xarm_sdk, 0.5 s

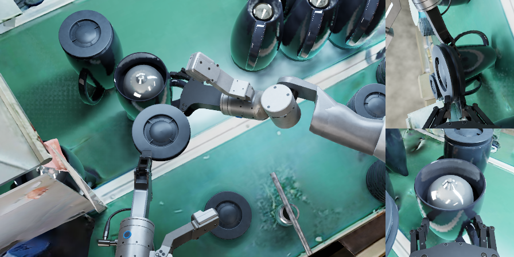R 531 -61 196, 67 60 -43, 67 -74 0, 72. L 401 47 273, 78 -46 -42, -36 22 -91, 15. Camera 197 61 1087, 25 -14 -96, -48 -88 0
right.set_servo_cartesian([530.8, -61.4, 195.8, -179.8, -64.3, 42.0])
right.set_gripper_position(840)
left.set_servo_cartesian([401.5, 46.7, 273.1, -114.7, 0.1, -120.7])
left.set_gripper_position(172)

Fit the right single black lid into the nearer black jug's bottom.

right.set_servo_cartesian([530.9, -61.4, 195.9, -179.7, -64.2, 41.9])
right.set_gripper_position(841)
left.set_servo_cartesian([471.5, 32.5, 282.1, -114.8, -0.1, -109.3])
left.set_gripper_position(0)
